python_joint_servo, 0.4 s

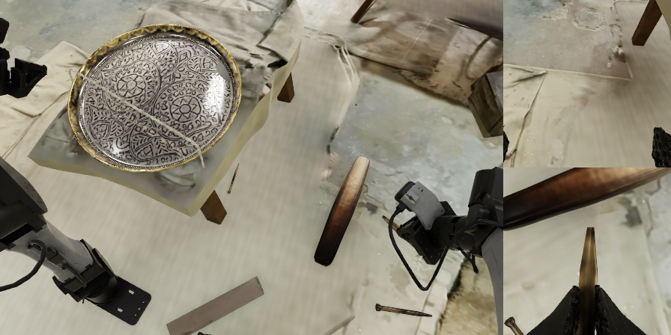R joints 5 97 78 -58 -27 -62, 347 -203 129, 16 46 -88, 94 -35 -1, 13. L joints 65 91 95 -59 47 48, 271 593 295, 82 2 -57, 2 -100 -2, 94. Camera -21 -51 846, 44 22 -87, 44 -90 0
right.servo_j([0.086, 1.697, 1.365, -1.015, -0.463, -1.084])
right.gripper.move(0.013)
left.servo_j([1.132, 1.592, 1.658, -1.037, 0.824, 0.845])
left.gripper.move(0.094)

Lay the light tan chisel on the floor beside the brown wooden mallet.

right.servo_j([0.039, 1.868, 1.507, -0.979, -0.447, -1.058])
right.gripper.move(0.000)
